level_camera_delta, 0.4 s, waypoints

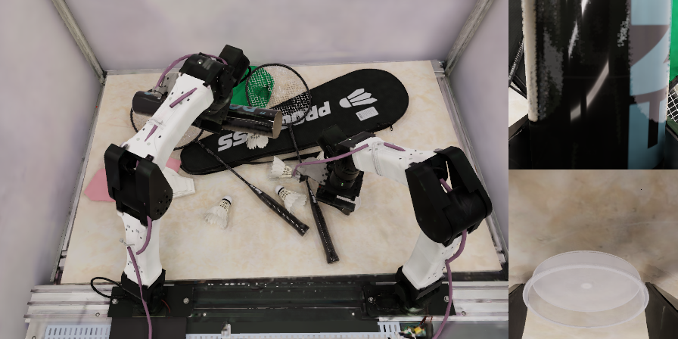R 217 934 417, -3 100 2, 34 -1 94, 65. L -133 756 575, -38 84 40, 26 -32 91, 63. Camera 953, -3 88 48, 100 4 0

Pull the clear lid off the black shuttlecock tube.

R508503493497500495485 L500500500500500500460
